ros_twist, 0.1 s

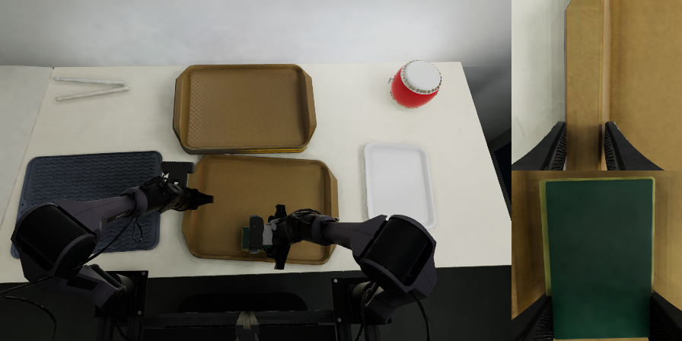R 142 -72 22, 3 26 -96, 100 -1 3, 57. L 244 159 39, 25 -10 -96, -2 -99 10, 27. Camera -12 -13 942, 36 -1 -93, 3 -100 2

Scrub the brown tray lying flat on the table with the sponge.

right_twist: {linear: {x: -0.005, y: -0.005, z: 0.086}, angular: {x: -0.01, y: -0.01, z: -0.05}}
right_gripper: {position: 0.015}
left_twist: {linear: {x: 0.000, y: 0.000, z: 0.000}, angular: {x: 0.00, y: 0.00, z: 0.00}}
left_gripper: {position: 0.000}
